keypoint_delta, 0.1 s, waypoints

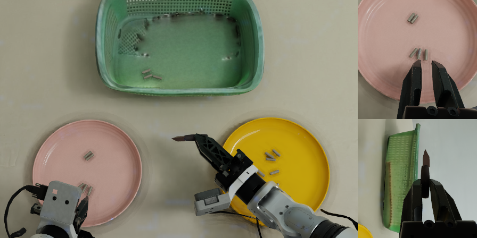R 35 827 221, -70 5 71, -1 -100 6, 11. L -170 881 130, 21 71 67, 96 0 -30, 14. Camera 927, 0 95 30, 100 0 0

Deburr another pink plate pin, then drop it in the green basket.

R500499500499491501499512500 L500508493503501497495501499
